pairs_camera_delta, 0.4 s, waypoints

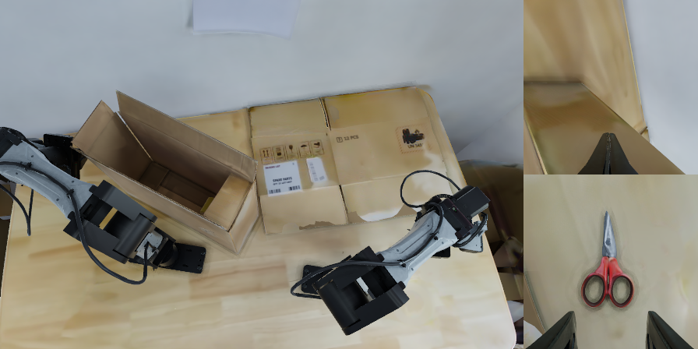R 413 166 868, 33 38 86, -13 92 -36, 44. L -418 -50 836, 19 -20 96, 11 -97 -23, 0. Camera 970, 0 -36 -93

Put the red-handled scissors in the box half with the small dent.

R: position x=+28 y=+20 z=+51 rotation rx=-0.7 ry=+2.0 rz=+2.1 grip=-1 | L: position x=+0 y=+0 z=+0 rotation rx=-0.1 ry=+0.0 rz=-0.1
